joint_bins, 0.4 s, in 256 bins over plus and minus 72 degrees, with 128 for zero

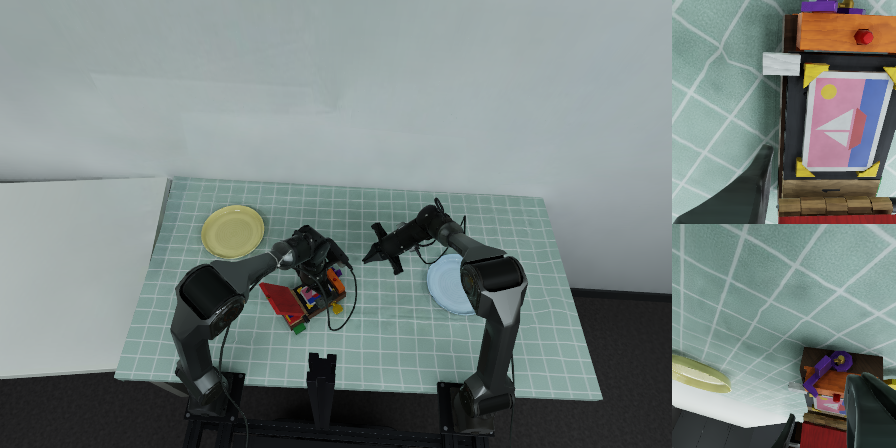R joints 16 117 -76 48 59 42, 340 -56 77, -13 62 -77, -86 -46 -22, 0. L joints -39 103 -68 -1 60 11, 248 85 78, -4 0 -100, -80 -60 3, 99. Camera -141 30 1025, 53 1 -85, 6 -100 3

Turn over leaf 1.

128 128 128 128 128 128 0 128 128 129 129 127 127 255
